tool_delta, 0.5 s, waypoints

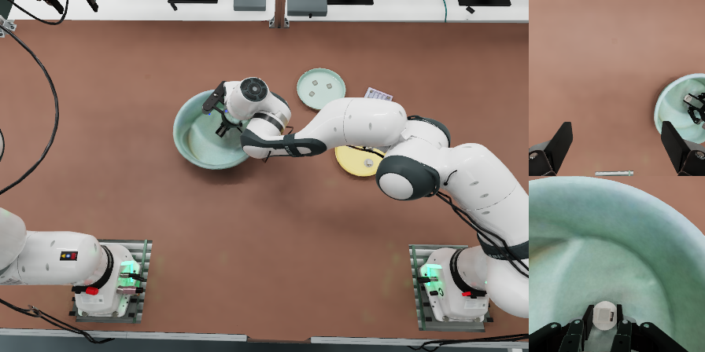R -152 1015 548, -34 92 20, 54 2 84, 32. L -480 621 671, 5 100 3, 100 -5 0, 89. Camera 1038, -1 94 33, 100 1 0

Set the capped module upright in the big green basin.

R502504503498501500488
